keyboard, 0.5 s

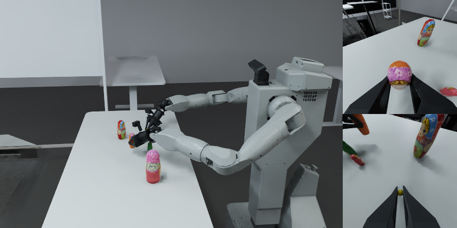R -160 866 2081, -56 62 -56, -70 1 71, 12. L -229 828 1802, -72 47 52, 59 0 81, 38. Base. Camera 911, 0 34 94, 100 0 0

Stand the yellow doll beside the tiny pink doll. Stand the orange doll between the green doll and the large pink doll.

R> d13 f3 s60 q9 x12 L> d60 f12 s34 e1 x11
